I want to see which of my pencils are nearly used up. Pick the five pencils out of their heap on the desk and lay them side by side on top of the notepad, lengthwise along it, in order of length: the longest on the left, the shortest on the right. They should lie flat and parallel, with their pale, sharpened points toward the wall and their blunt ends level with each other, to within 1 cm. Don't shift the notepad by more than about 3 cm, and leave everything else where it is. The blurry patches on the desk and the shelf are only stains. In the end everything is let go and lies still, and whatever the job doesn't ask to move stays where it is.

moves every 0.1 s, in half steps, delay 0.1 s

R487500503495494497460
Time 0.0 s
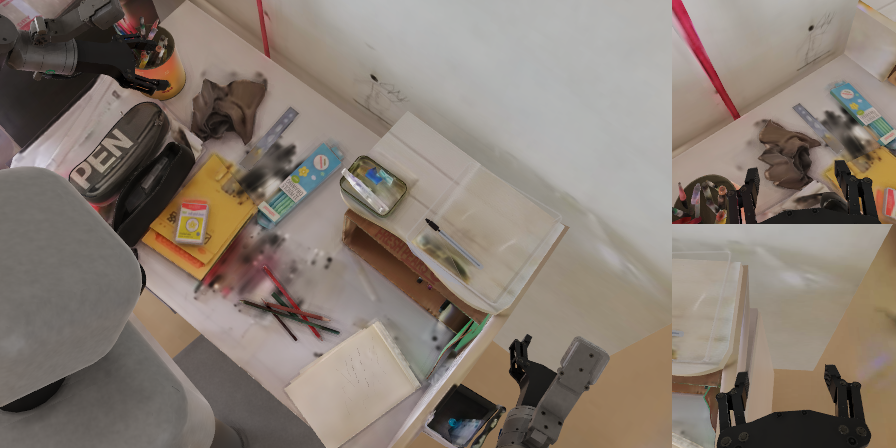C569 R574744298543559568584500446072e482735215 L427745418576559527533501405073e345722329

R472500507489488493460
R453502513484480490471
R443504516479474487490
R437504515477470485500
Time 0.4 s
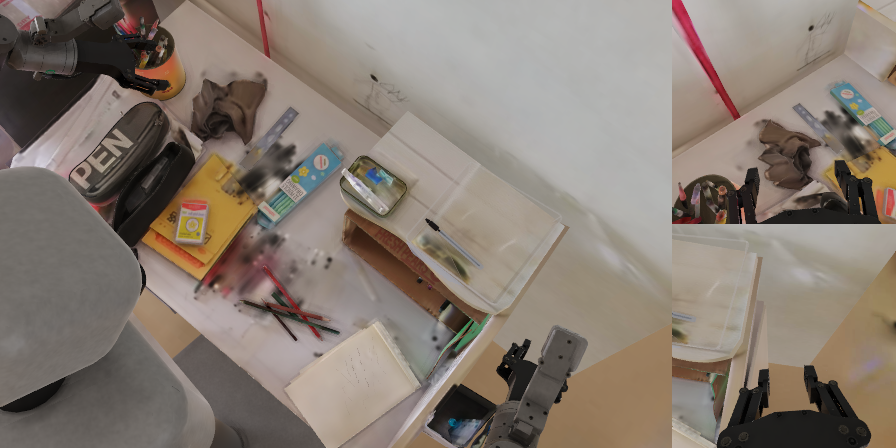C569 R568743299541562567589491455033e483733211 L427745418576559527533501405073e345722329

R436504517477470485500
R439508514478470482500
R437508515479468484500
R439508514479466484500
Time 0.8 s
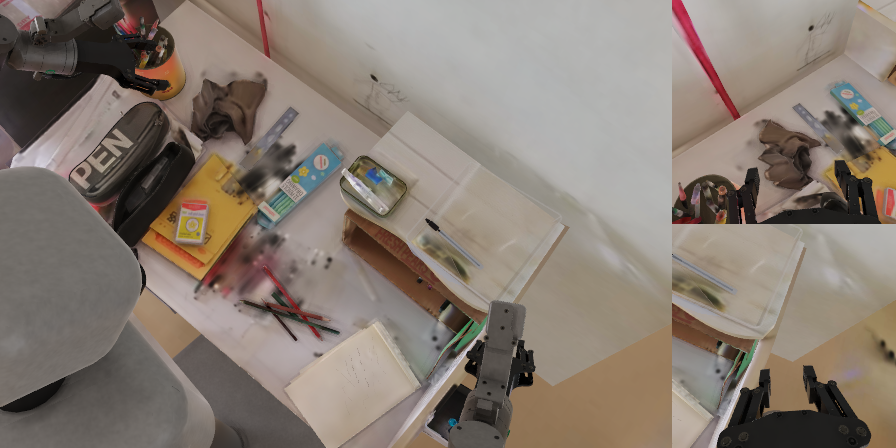C569 R557744302535568565594474477032e488728202 L427745418576559527533501405073e345722329

R442508514479466484500
R443510513479468484500e530478483
R445508515482466484500e531478490
R444506517483466486500
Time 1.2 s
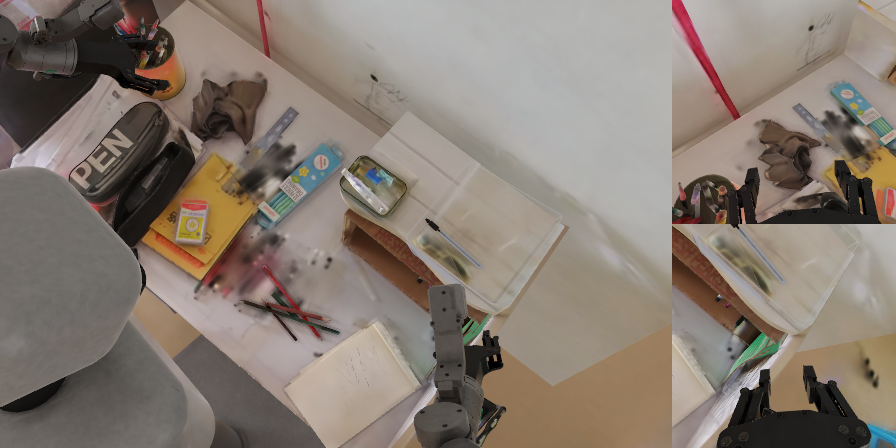C569 R545745305529574561592461504032e494722196 L427745418576559527533501405073e345722329

R449506514482466484500
R450506515483466483500
R452508514483466483500
R451510512484464484500
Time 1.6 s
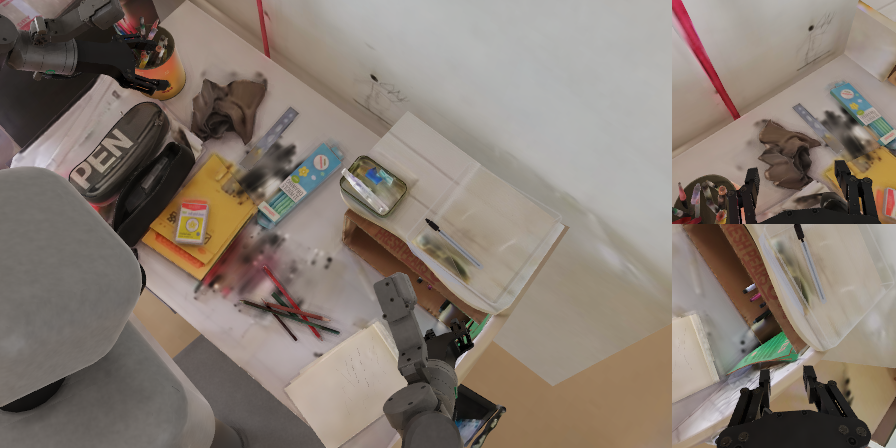C569 R536747308523578558583453530032e503716195 L427745418576559527533501405073e345722329

R453508513484464484500
R455510511484466484500e552462509
R456508513486464483500e553462514
R458510512486464483500
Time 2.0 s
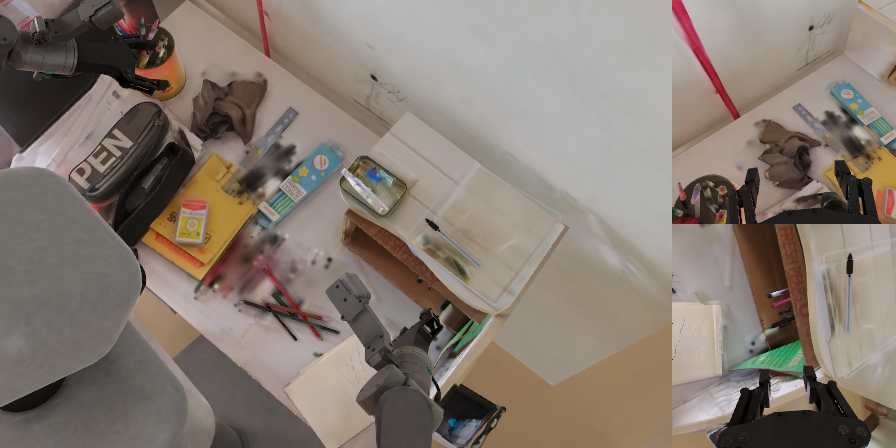C569 R526748310518582555566449554032e512710196 L427745418576559527533501405073e345722329

R459510510487464485500
R458510512487464485500
R461510512487464485500e538478531
R459510513489464486500e540476532
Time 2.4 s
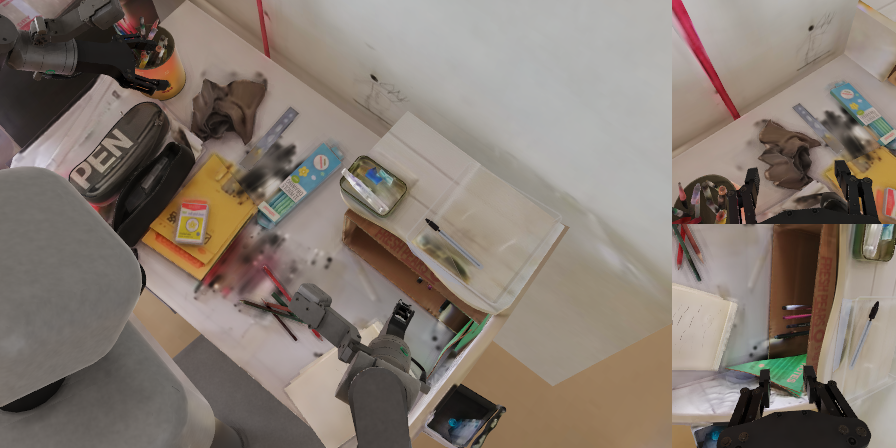C569 R518751312515585551543448574032e518707201 L427745418576559527533501405073e345722329

R466510510487464485500
R466514510487464485500
R463512512489464486500
R464514509490464488500e528484537
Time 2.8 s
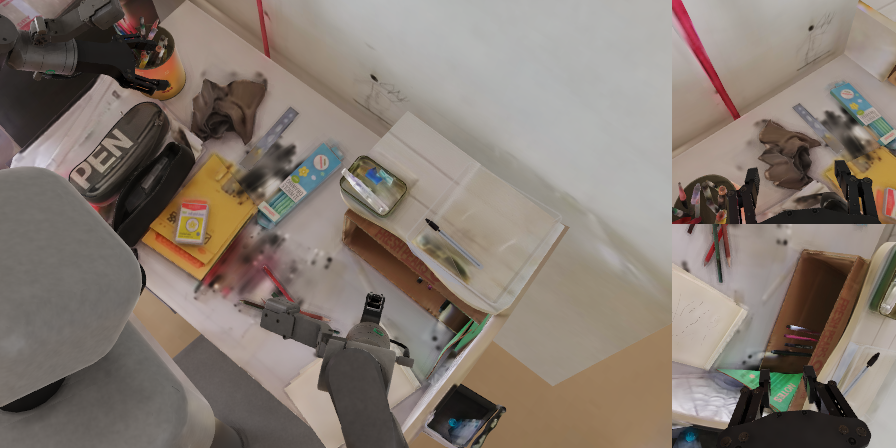C569 R511753314511588547516452586032e524705208 L427745418576559527533501405073e345722329

R465514511490464488500e532476539
R471514509489464486500
R469512510490462485500
R468514508491462486500
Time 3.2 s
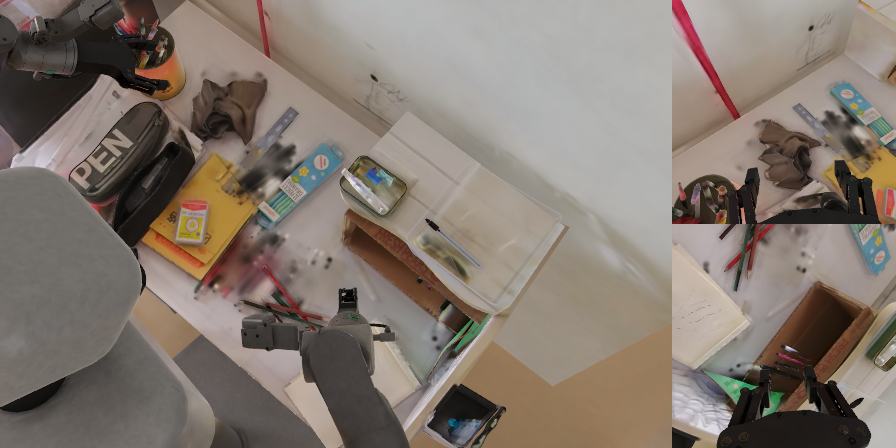C569 R504755316508590542488459590032e529703215 L427745418576559527533501405073e345722329

R468516508490464488500e524480545
R468518508490464488500e528472550
R472514510491462486500
R474516509490462488500
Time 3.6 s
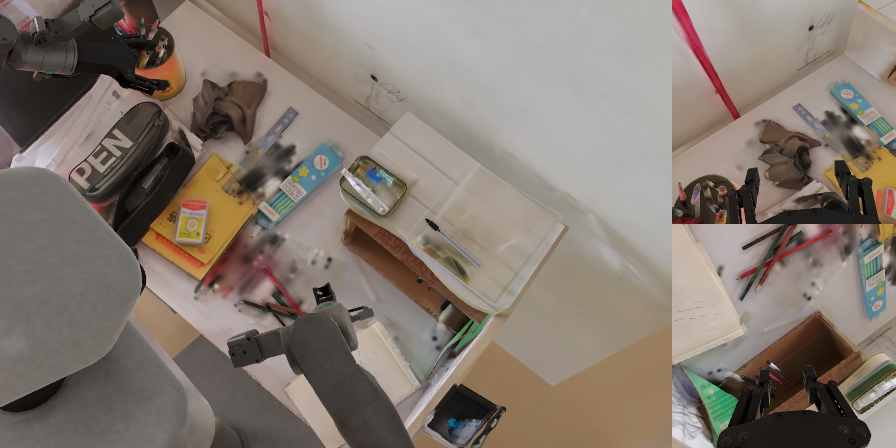C569 R497758318505592538461467586032e532700224 L427745418576559527533501405073e345722329

R472516507490462488500
R472516507493462488500e518470550
R472518507491462489500e522460552
R479516507491462486500
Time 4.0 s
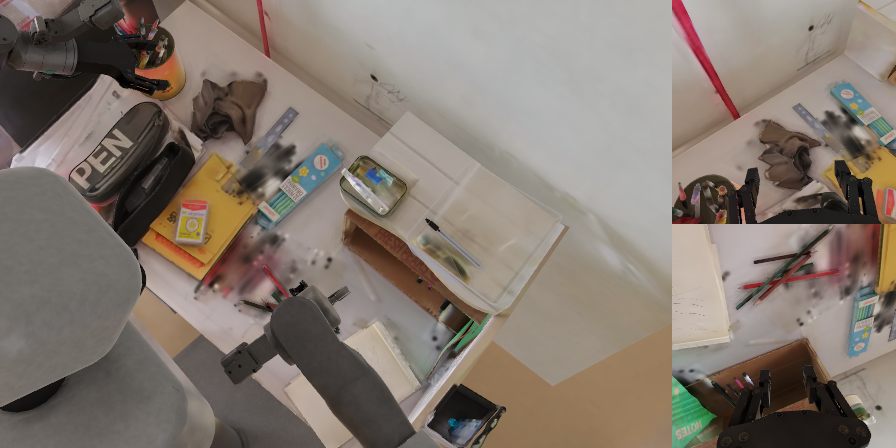C569 R490761320503594534436476573032e534698233 L427745418576559527533501405073e345722329

R476516509493462488500
R475518508492462491500e509470552
R475518508492462491500e510462556
R482518507493462488500
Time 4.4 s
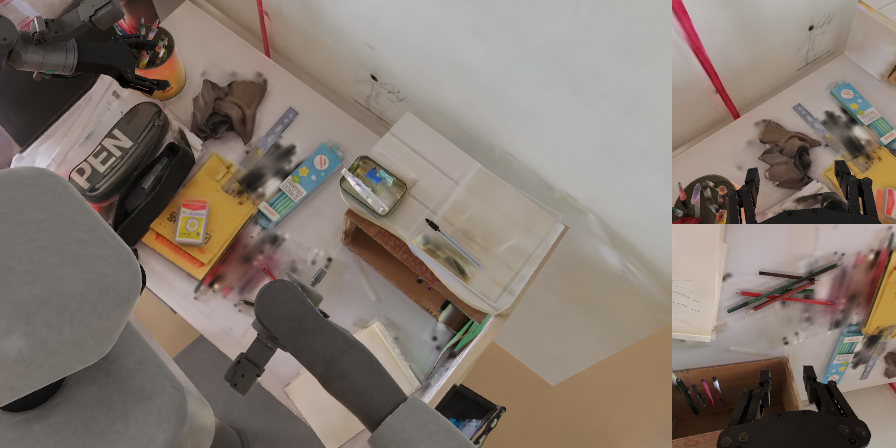C569 R485765322501596529417485553032e536693243 L427745418576559527533501405073e345722329

R479518507491462489500
R479520507492462491500e499468555
R478520508492462491500e497462557
R484518506493462488500
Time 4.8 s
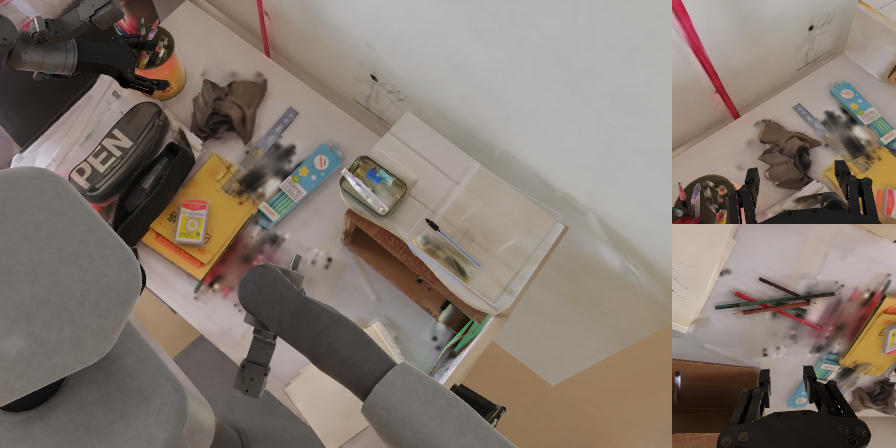C569 R480768324500597525404493528032e536688254 L427745418576559527533501405073e345722329

R479518507492460491500
R481520505492460494500
R482520507494462492500e487476547
R483520504494462492500e484476547
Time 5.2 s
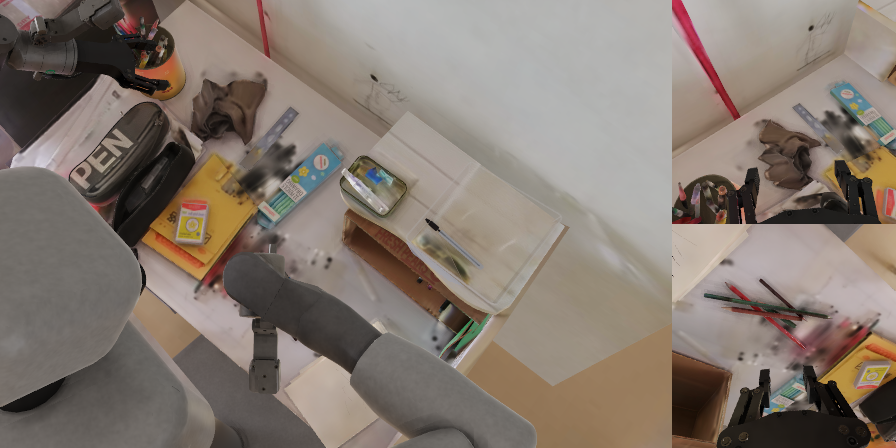C569 R475772325499598520400499499032e534685263 L427745418576559527533501405073e345722329

R484520506492462491500
R484522506494462492500
R484522506494462492500
R484522503492462494500
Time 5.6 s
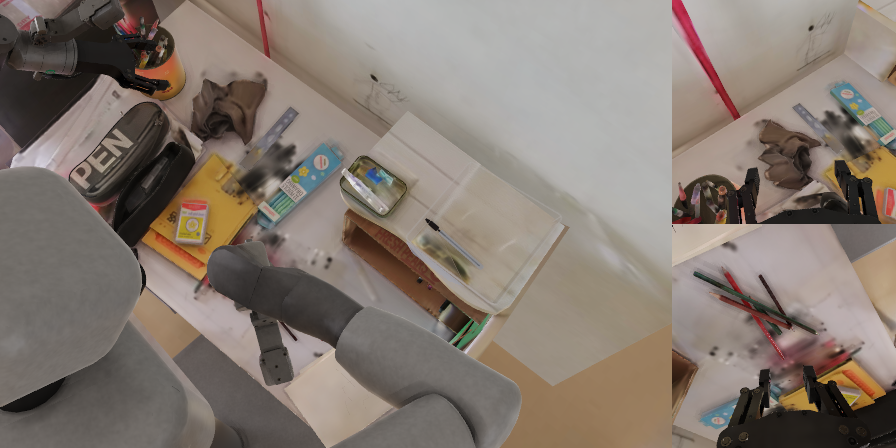C569 R471776327499599515404503471032e530683272 L427745418576559527533501405073e345722329

R483520504493460495500
R485522504493462495500
R484522503492462494500e473480543
R483524501491462495500e468468550
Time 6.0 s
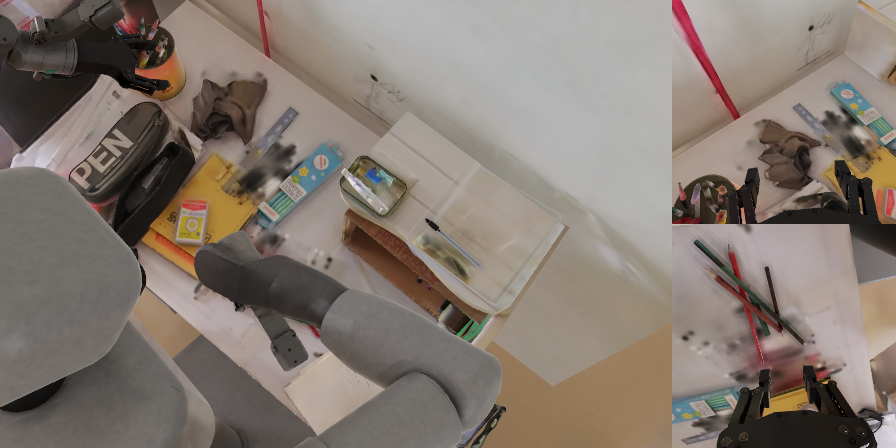C569 R466779328498599511417504444032e526682278 L427745418576559527533501405073e345722329

R489520506495462494500
R492522506495462494500
R488522502493462495500e463466543
R498514501495478497500e473470530
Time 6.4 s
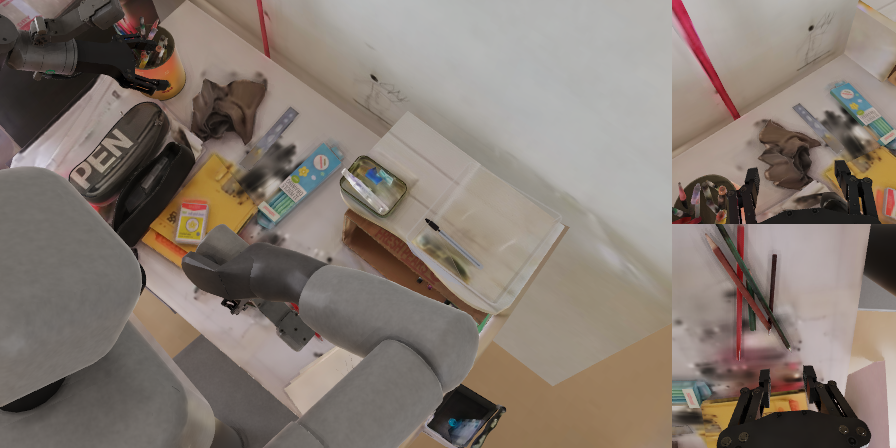C569 R462784329498600506436503423032e519678287 L427745418576559527533501405073e345722329

R503510503496482495500
R498512504497478497500
R495512504497478497500
R501510502497486497500
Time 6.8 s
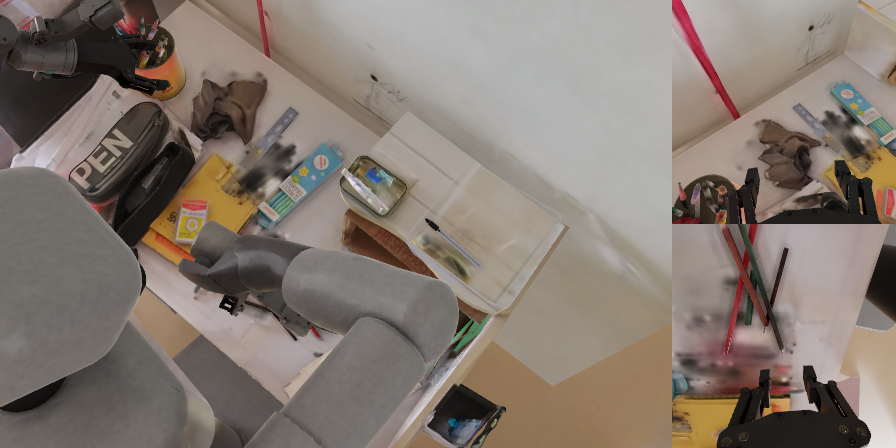C569 R460786330499600503450502413032e514673292 L427745418576559527533501405073e345722329

R500510503497486497500
R498512504496482498500e489508506
R498512504496482498500e496520501
R493508501497490500500
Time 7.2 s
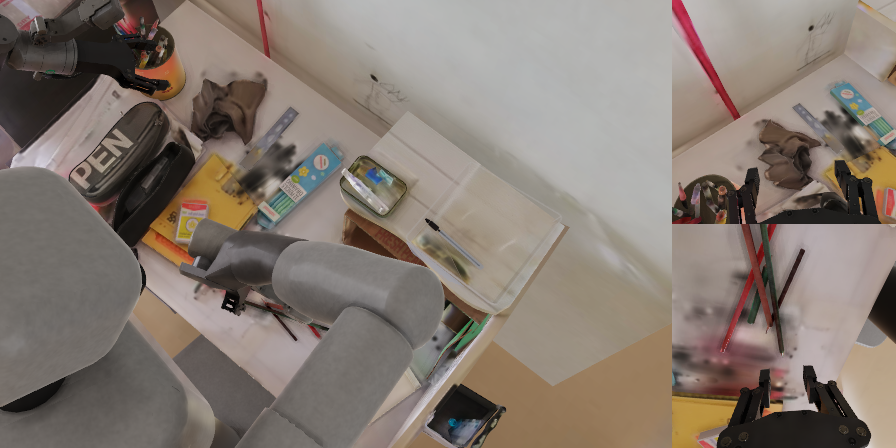C569 R460788330500600500462500408032e511672295 L427745418576559527533501405073e345722329

R493502501
R496500501
hold
hold
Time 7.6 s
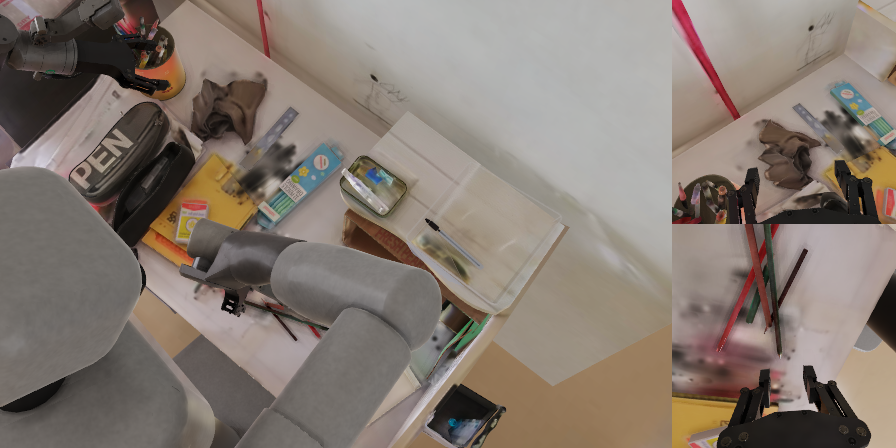C569 R460789330500600500464500407032e510674295 L427745418576559527533501405073e345722329

R502516506501500502491
R506532511501500502491
R507550502497500500487
R503560495497500500491e495564488
R500552490498500501495
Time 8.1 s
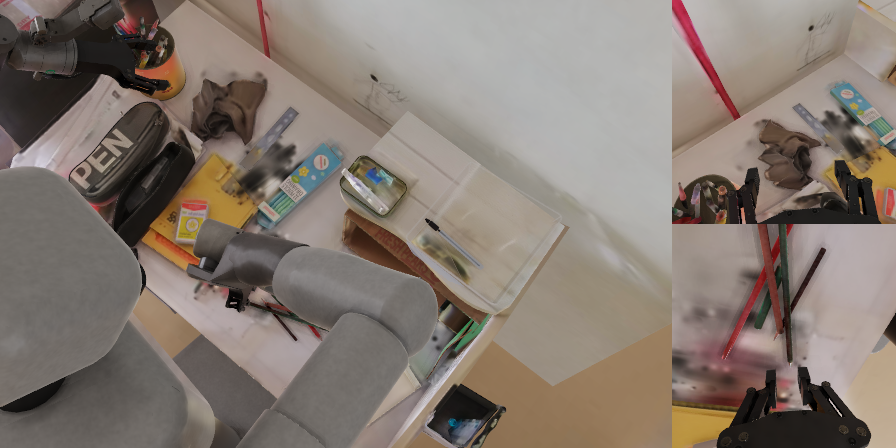C569 R460795333500600501465501406019e510680294 L427745418576559527533501405073e345722329

R500538490
R503528495
R502522496e498528491
R502516496e501524492
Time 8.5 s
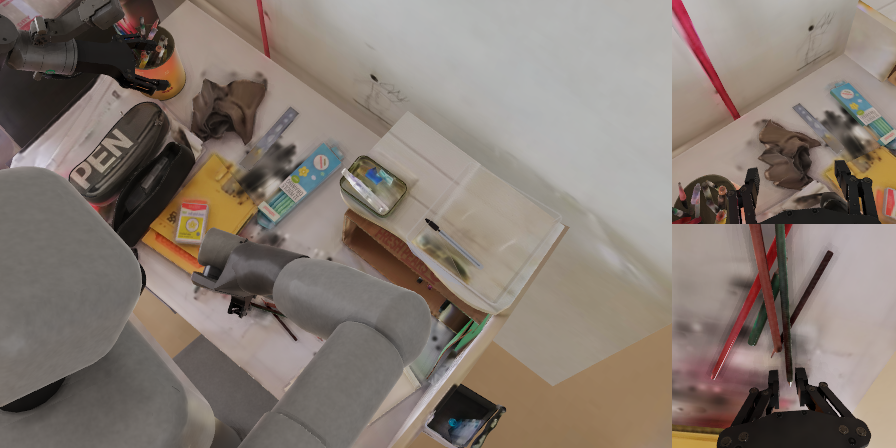C569 R460802332500600501465500406016e509686293 L427745418576559527533501405073e345722329

R499510496
R499506498500502500484
R499506498500500500485
R502504499500500500494
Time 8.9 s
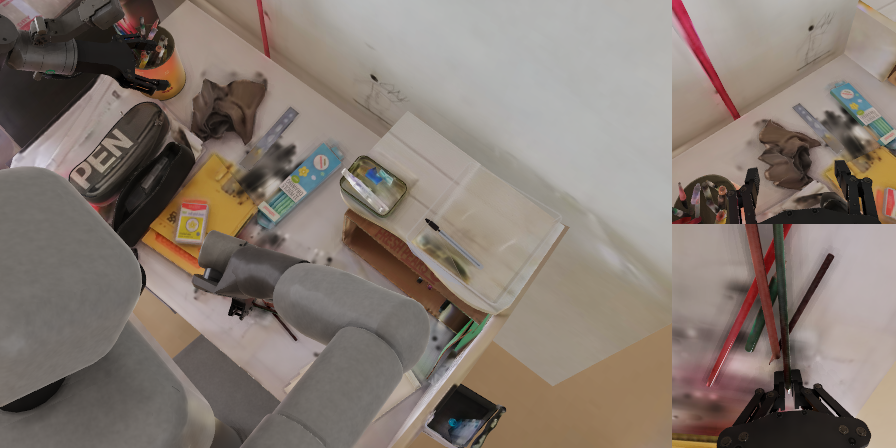C569 R460804332500600500465500406005e509689292 L427745418576559527533501405073e345722329

R502502499
R502492499
R502482499
R501462502
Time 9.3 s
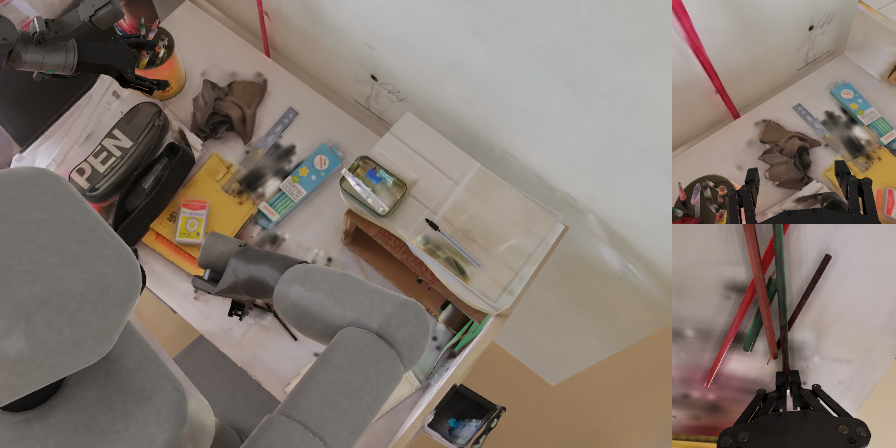C569 R460803331500600500465500406004e509688292 L427745418576559527533501405073e345722329

R503450503
R501450504
R503454503
R501472502
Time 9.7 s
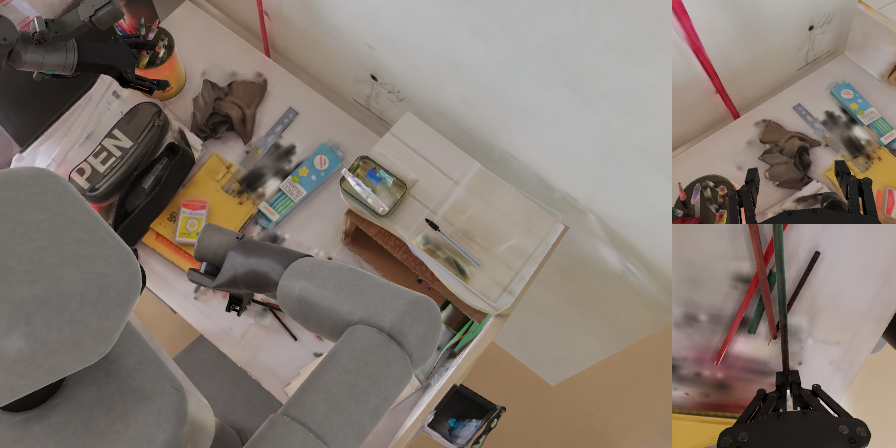C569 R460794331500600500465500406004e512684292 L427745418576559527533501405073e345722329

R501490502
hold
hold
R509498498500510500497
R517498496500520500497
